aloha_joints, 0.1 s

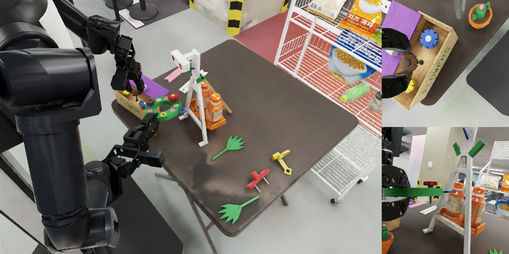R joints 19 -28 55 -95 -91 -33 21, 304 -21 8, 88 46 -12, 0 -26 -97, 16. L joints -49 50 -95 -109 -44 24 -70, 344 204 -64, 11 12 -99, -64 77 2, 35. Camera -38 -644 820, 39 49 -78, 78 -63 0
[-0.863, 0.878, -1.656, -1.904, -0.760, 0.415, -1.214, 0.38, 0.332, -0.488, 0.957, -1.659, -1.580, -0.569, 0.368, 0.17]

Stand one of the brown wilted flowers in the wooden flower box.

[-0.857, 0.871, -1.660, -1.886, -0.762, 0.413, -1.203, 0.00, 0.332, -0.488, 0.957, -1.659, -1.580, -0.569, 0.368, 0.00]
